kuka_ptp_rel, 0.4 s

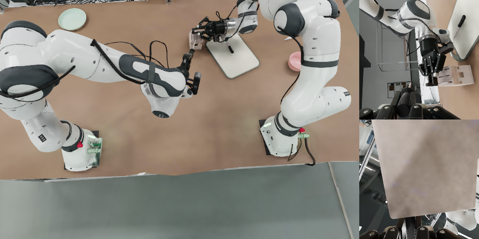R joints 7 48 6 -100 93 91 2, 555 -121 166, -15 99 6, -86 -10 -50, 17. L joints -58 14 -20 -129 118 116 -53, 313 -73 277, 89 -42 -16, -15 6 -99, 16. Camera -286 18 1078, 33 -2 -94, -7 -100 0

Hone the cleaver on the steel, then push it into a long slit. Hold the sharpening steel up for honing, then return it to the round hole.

R: PTP_REL {A1 0.04, A2 1.17, A3 -0.04, A4 1.23, A5 -0.08, A6 0.00, A7 0.07}
R: GRIP(0.1)
L: GRIP(0.0)
